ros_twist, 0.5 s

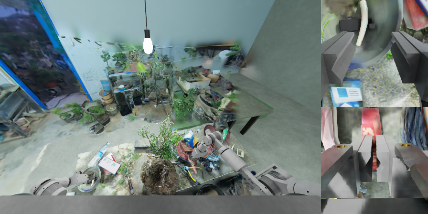R 480 -292 20, 4 1 -100, 18 -98 -1, 3. L 310 471 130, 29 2 -96, 38 -92 9, 39. Base. Camera 105 0 978, 73 0 -68, 0 -100 0

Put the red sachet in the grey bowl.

right_twist: {linear: {x: 0.011, y: 0.009, z: 0.027}, angular: {x: 0.09, y: -0.48, z: -0.02}}
right_gripper: {position: 0.029}
left_twist: {linear: {x: -0.001, y: 0.000, z: 0.000}, angular: {x: 0.00, y: 0.00, z: 0.00}}
left_gripper: {position: 0.041}
cmd_vel: {linear: {x: 0.000, y: 0.000}, angular: {z: 0.004}}
